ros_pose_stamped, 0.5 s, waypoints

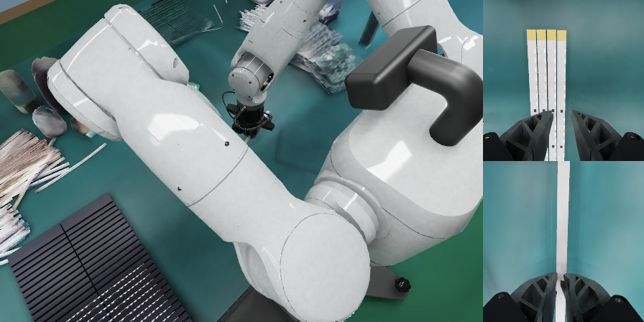R 361 -101 39, 0 0 -100, 97 23 0, 9. L 327 102 38, 0 0 -100, 0 100 0, 18. Camera -9 310 798, 36 -36 -86, -71 -71 0
right_pose: {position: {x: 0.3612, y: -0.1007, z: 0.0389}, orientation: {x: 0.620, y: 0.785, z: 0.000, w: 0.002}}
right_gripper: {position: 0.0087}
left_pose: {position: {x: 0.3266, y: 0.1023, z: 0.0380}, orientation: {x: -0.002, y: 1.000, z: 0.001, w: 0.002}}
left_gripper: {position: 0.0178}

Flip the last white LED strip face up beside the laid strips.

right_pose: {position: {x: 0.4322, y: -0.0619, z: 0.0754}, orientation: {x: 0.508, y: 0.830, z: 0.233, w: -0.001}}
right_gripper: {position: 0.0051}
left_pose: {position: {x: 0.3268, y: 0.1023, z: 0.0378}, orientation: {x: -0.002, y: 1.000, z: 0.001, w: 0.002}}
left_gripper: {position: 0.0184}
